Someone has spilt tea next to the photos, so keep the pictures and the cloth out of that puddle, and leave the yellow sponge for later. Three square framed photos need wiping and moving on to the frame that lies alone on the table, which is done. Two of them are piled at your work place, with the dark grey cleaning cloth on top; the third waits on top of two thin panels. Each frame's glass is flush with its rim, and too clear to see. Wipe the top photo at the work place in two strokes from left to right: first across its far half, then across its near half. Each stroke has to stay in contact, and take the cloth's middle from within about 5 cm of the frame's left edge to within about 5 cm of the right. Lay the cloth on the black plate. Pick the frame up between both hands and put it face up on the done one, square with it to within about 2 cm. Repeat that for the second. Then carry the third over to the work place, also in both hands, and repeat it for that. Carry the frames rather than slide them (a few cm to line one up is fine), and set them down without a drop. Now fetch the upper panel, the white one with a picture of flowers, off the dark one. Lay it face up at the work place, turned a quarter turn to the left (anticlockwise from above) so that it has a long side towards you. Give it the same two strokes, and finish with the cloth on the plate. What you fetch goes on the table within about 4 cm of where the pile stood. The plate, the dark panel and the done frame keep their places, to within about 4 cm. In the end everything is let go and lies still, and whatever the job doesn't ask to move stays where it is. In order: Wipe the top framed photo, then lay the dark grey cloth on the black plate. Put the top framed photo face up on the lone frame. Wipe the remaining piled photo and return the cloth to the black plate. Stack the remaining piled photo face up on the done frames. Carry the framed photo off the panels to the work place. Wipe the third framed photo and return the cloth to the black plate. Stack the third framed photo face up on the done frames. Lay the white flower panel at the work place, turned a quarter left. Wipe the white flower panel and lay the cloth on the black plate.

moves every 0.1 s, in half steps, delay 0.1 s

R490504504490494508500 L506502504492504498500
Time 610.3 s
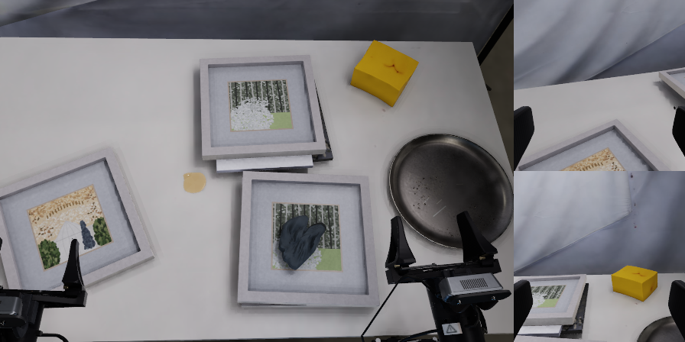C565 R569653304488494599599508513099 L425659296500507600599514499100

R480508509479490513500 L511504511484506495500
R469510513469486519500 L517504515478508493500
R465510514465484522500 L523500517476510491500
R463514514461486522500 L527500519475512489500
R463516514459486522500 L529502521473512487500
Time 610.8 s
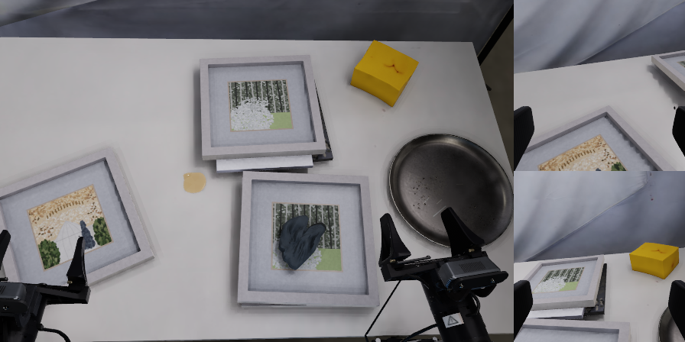C565 R564654306479509597596520519099 L427662298504520598599512494100

R461518512457488522500 L529504521473510489500
R461518510457490520500 L531504524473510489500
R461520510455492518500 L533506524473510489500
R461520510455494518500 L533508524473510489500
R460522508453498516500 L535510526473508489500
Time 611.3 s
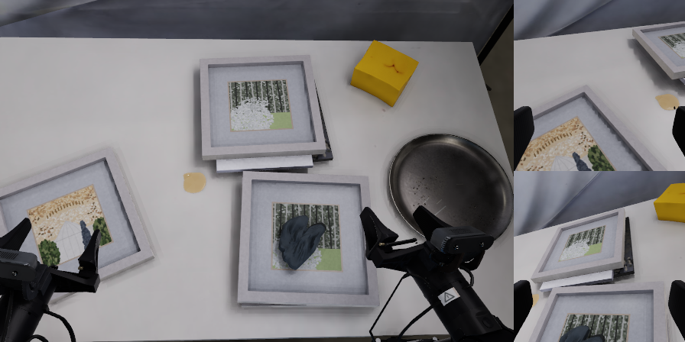C565 R556658308468534588590540517099 L433664302512539591599505485100

R460524508453502514500 L537512526471508489500
R464526508454506508500 L539514526471508489500
R470526509454508504500 L537516526470508491500
R470528509454510500500 L539518524470508491500
R466530506454510500500 L541520524472508493500
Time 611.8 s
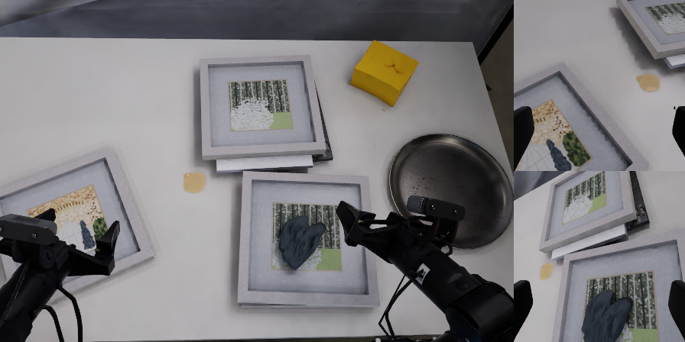C565 R548663309464559572586551501099 L439668307519556580598495480100

R464532502454512498500 L545522524472510493500
R466532502454514492500 L545526524470508495500
R466534502457518488500 L545528522470508495500
R466536500459520486500 L545528520472508495500
R468538500461524482500 L543530518472506495500
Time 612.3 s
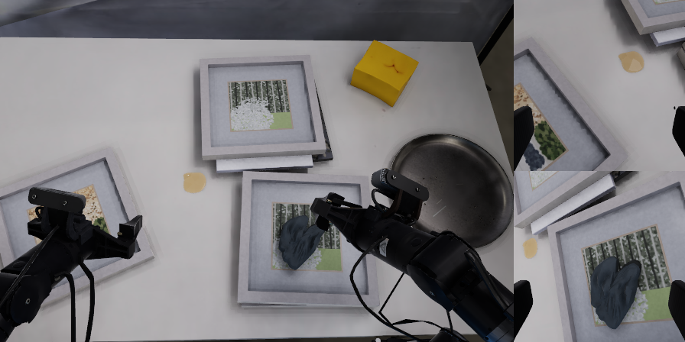C565 R539670309471581551586546476099 L447675311525571566596489475100

R468540498463524478500 L545532518472506495500
R468538496467526474500 L545534516474506497500
R470538495471528473500 L543536514474504497500
R470540495477532469500 L543534512474504497500
R474538493482530467500 L542532510476504497500
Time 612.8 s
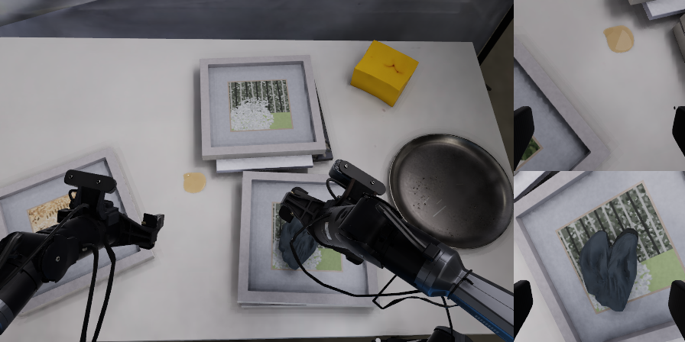C565 R530678308492595531584523452099 L454683314528582549595484474100

R486528495489522473500 L532522508482502497500
R496524498495516480500 L526516505488500497500
R502524500497510486500 L522512503490500498500
R502524502499508488500 L520510503490500498500
R502522502501506488500 L518508503492500498500
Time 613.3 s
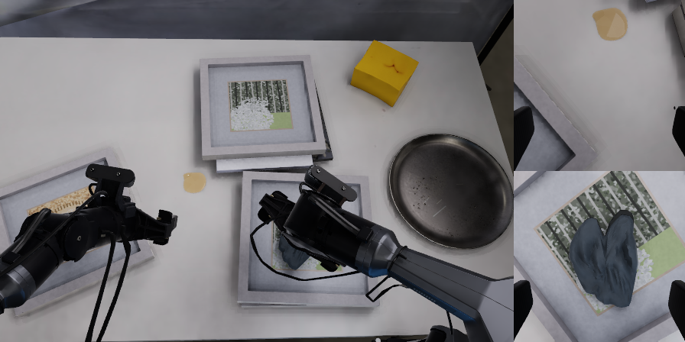C565 R525685307508597524579509440099 L459688315528587540595481474100

R500518504500506490500 L516506503492500498500
R502516504500504490500 L516506503494500496500
R502516504500504492500 L516504503494500496500
R502516504500504492500 L516506503494500498500
R502512504500504492500 L514502503
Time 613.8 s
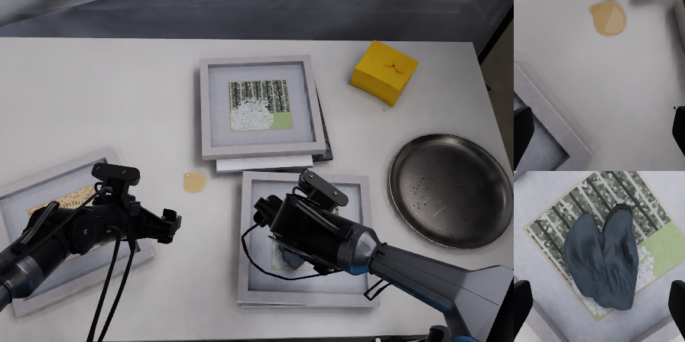C565 R524689306513597522577505437099 L460690316529589537595479475100

R504506506502502494500 L512500501
R504502506 L510498500
R506500506 L508498502
R506500506 L508498502
R506500506 L508498502
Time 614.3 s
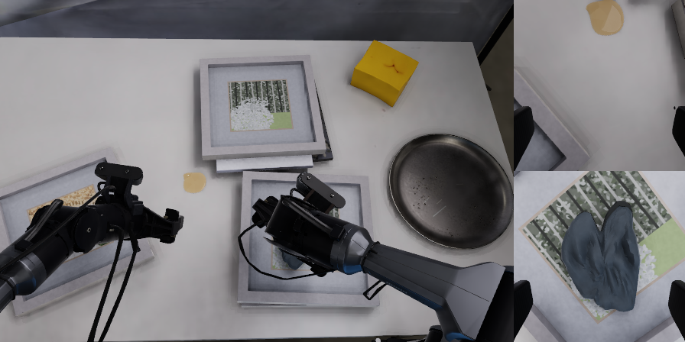C565 R524690306514596522577504436099 L461691316529589536595479475100

R506500504 L506500500
R504500502
hold
hold
hold
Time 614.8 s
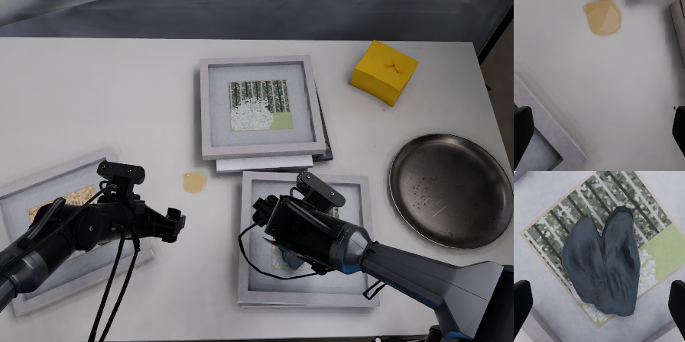C565 R524690307515596523577503436099 L462691316529589535595479475100

hold
hold
R507514512496498502500
R517530525490498506500
R515546527490498506500
R511556519492498508500
